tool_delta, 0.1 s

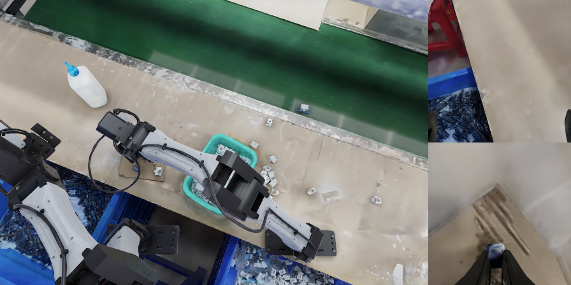R -243 781 239, -31 91 27, 67 1 74, 12. L -482 630 188, -62 58 53, 65 0 76, 97. Camera 814, 0 96 30, 100 0 0

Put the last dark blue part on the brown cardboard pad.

R497503511498500500488 L500500500500500500501
